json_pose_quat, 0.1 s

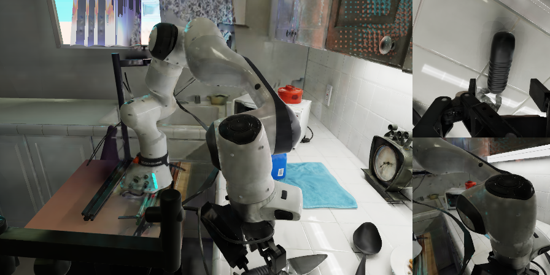R 367 -542 265, 22 13 -97, -48 88 1, 67. Camera 254 -977 741, -3 92 -39, 100 3 0
{"arm": {"position": [0.367, -0.542, 0.265], "rotation": [0.123, -0.245, 0.961, 0.036], "gripper": 0.067}}

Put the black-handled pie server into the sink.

{"arm": {"position": [0.367, -0.542, 0.262], "rotation": [0.124, -0.243, 0.962, 0.034], "gripper": 0.065}}
